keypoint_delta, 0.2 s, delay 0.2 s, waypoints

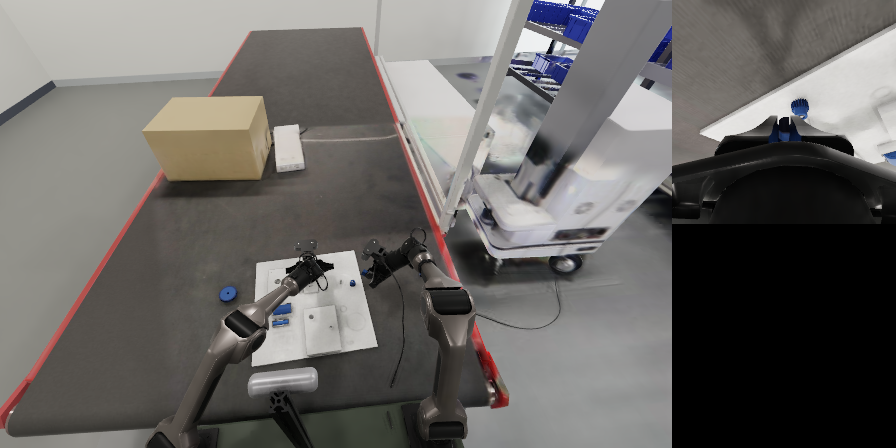R 99 852 581, -48 86 17, -45 -7 -89, 10. L -114 886 635, -10 79 61, -99 -3 -12, 41. Camera 925, -1 72 69, 100 2 0

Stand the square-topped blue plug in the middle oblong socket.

R442485502428450488444450504 L459420500564529486580491474
